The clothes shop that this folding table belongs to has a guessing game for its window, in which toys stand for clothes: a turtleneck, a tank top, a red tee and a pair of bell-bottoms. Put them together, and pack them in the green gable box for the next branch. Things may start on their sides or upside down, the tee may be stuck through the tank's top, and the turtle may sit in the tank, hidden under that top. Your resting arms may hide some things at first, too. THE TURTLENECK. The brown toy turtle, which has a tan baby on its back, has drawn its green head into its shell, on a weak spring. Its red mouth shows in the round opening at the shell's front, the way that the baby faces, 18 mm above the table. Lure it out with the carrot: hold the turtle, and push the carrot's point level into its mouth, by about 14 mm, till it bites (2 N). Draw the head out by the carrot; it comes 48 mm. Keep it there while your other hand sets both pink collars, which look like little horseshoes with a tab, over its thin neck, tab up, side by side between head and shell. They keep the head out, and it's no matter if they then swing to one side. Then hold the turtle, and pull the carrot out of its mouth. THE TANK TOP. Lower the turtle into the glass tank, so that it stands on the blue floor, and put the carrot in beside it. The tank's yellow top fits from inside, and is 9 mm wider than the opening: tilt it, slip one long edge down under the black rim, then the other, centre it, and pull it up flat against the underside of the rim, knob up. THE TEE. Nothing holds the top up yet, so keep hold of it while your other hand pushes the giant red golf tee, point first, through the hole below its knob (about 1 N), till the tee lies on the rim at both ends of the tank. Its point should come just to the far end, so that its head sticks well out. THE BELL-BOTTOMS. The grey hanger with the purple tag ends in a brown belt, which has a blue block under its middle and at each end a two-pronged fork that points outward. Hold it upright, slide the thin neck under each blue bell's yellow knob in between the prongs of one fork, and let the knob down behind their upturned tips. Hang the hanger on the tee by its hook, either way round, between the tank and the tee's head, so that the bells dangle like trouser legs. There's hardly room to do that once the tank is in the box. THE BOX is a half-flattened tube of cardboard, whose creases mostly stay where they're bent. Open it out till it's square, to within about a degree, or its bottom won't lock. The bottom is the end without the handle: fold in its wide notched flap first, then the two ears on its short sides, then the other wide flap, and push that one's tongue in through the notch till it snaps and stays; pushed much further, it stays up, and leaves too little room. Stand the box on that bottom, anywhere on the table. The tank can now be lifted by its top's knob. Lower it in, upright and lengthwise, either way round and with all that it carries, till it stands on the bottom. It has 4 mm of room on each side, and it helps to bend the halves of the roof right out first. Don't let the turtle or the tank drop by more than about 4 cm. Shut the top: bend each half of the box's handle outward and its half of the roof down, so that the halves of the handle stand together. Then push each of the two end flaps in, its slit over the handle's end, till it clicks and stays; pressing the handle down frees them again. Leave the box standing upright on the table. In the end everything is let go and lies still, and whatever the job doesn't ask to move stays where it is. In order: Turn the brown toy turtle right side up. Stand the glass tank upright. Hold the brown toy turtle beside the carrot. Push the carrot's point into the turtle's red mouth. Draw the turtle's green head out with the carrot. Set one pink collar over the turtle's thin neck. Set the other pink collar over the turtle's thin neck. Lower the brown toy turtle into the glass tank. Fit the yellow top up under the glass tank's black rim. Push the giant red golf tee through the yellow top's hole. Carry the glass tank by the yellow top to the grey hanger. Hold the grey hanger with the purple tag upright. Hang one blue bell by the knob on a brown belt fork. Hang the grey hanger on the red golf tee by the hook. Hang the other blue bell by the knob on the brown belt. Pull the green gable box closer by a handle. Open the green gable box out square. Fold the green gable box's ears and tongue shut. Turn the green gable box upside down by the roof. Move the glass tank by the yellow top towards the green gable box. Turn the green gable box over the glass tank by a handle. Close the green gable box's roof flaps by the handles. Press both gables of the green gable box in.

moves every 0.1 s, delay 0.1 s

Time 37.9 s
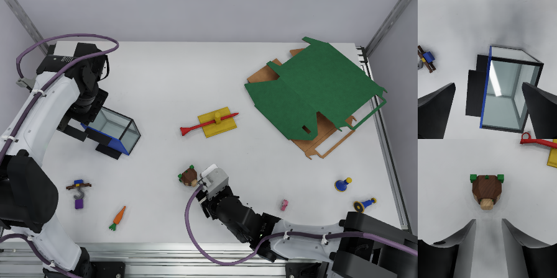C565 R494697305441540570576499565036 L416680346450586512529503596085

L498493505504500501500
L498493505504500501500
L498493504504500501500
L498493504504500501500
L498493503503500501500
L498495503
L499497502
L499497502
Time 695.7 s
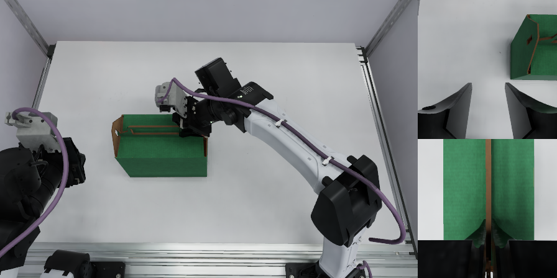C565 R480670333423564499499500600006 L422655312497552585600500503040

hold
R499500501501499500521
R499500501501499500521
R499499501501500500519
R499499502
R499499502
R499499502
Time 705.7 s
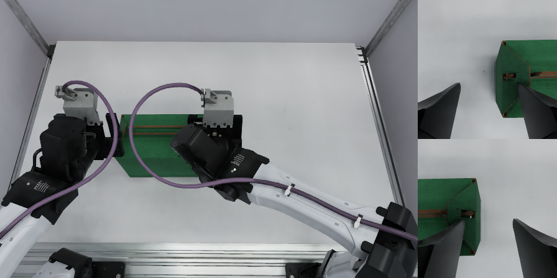C565 R502664331502552585600498499066 L435663330500553585600501500071

R498501498499499501460 L502502499500501500460
R498501498499499501460 L502502499499501500460
R498501498499499501460 L502501499499501500460
R498501498499499501481 L502500499500501499477
R498501498499499501485 L502500499500501499482
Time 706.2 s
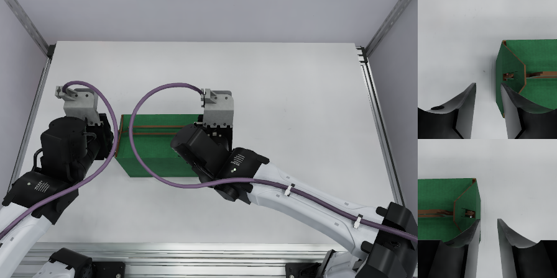C565 R502664331502552585600498499015 L435664330500553585600501500018

R498501498499499501495 L502500499500501500492
R498501498
R499501498
hold
hold
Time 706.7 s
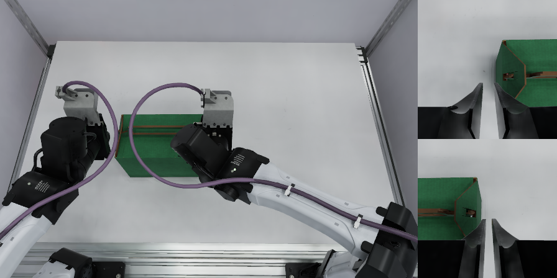C565 R502664331502553585600498499009 L435664330500553585600501500010

hold
hold
hold
hold
hold
hold
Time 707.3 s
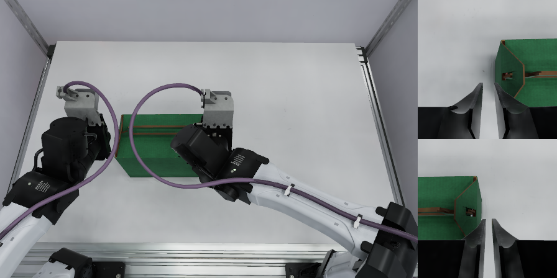C565 R502664330502553585600498499009 L435664330500553585600501499010

hold
R503494493 L496495492
R507489485 L493490485
R515482475 L485483475
R521477468 L478480468
R519483474 L482487475497501501500
R525487481500501497540 L478487481497501501540
R528493487500502495540 L479487486496502501540
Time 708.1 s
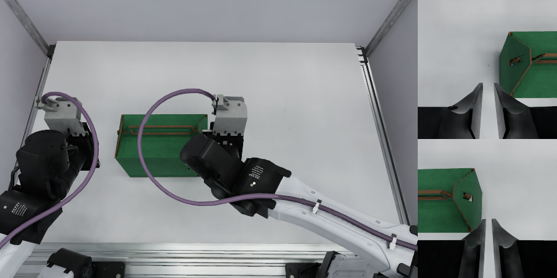C565 R506656322497553585600504501020 L430658322500551586600500500020

R530495488499502494539 L477485488497502501539
R528491490500502495512 L480481488499503501512
R523491493500502495508 L488483490500504501507
R520495494500502495500 L491486491499504501500
R517499496500501494500 L493488493499504501500
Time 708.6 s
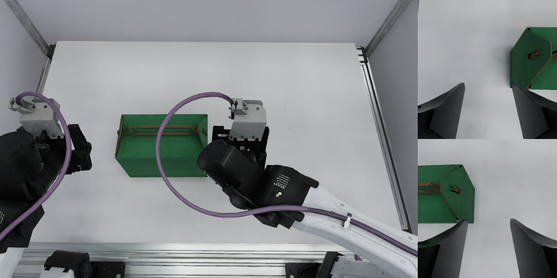C565 R513652318497553585600504501059 L422655319498553585600500502059

R517500497500501494500 L493487494499503500500
R517499497500501495500 L493487495
R516497498500501495500 L494486495500503500500
R516497498500501495500 L494486495501503500500
R514499498500501494500 L496487495501503500500
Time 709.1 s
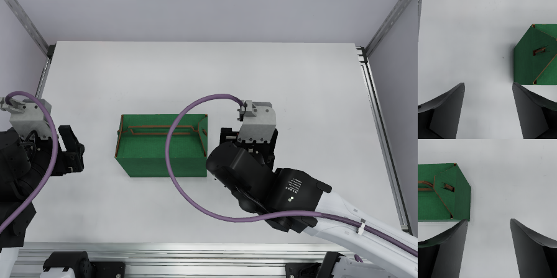C565 R517651316498553585600504500059 L418654318499554584600500501059

R511501499499501494500 L498488496
R509502500499501494500 L500489497
R508503501499501494500 L501489498
R507502501500501494500 L500489498
R506502502500501495500 L500489498
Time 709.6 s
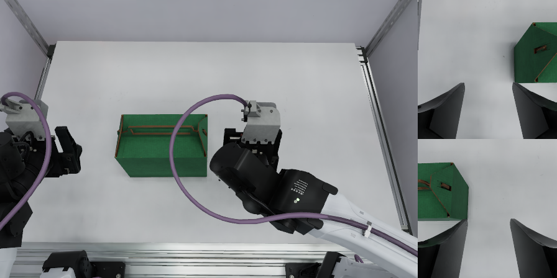C565 R518651316498553585600503500059 L418654317500554584600500500059

R506501502500501495500 L500489498
R506501502500501495500 L499489498
R506501502500501495500 L499489498
R506501502500501495500 L499489498
R506501502500501495500 L499489498
R505501502500500495500 L500489498
R504500502501500496500 L500490499
R502500502501501497500 L500494499
R502499502 L500498499
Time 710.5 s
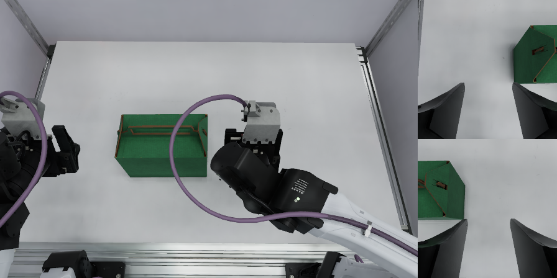C565 R519651316499554584600500500059 L418651317501553585600500499059

R501499502
hold
R500499502 L500498500
R500499502
R500499502
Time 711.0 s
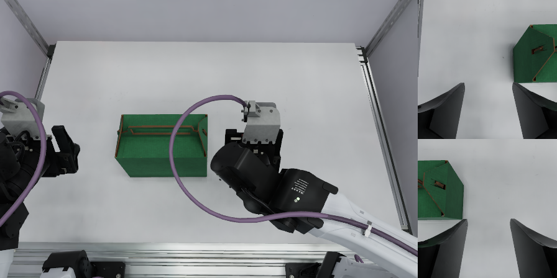C565 R519651316500554584600500500059 L418651317501553585600500499059

R500499502
R500499502
R500499502
hold
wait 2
R498499500
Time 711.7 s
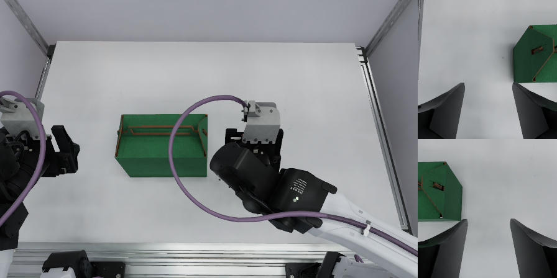C565 R520652316502553585600498499059 L418651317501553585600500499059

R498498500
R499498500
R499498500
R499498500
R499498500
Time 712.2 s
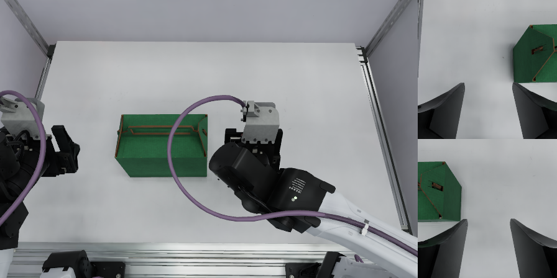C565 R520652316502553585600498499059 L418651317501553585600500499059

R499498500
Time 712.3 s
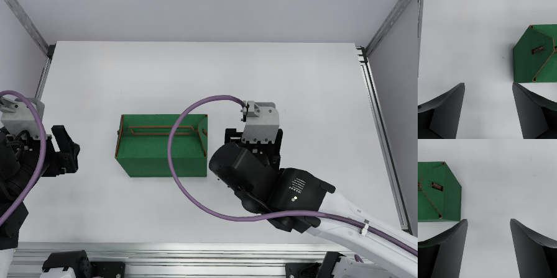C565 R520652316502553585600498499059 L418651317501553585600500499059

done
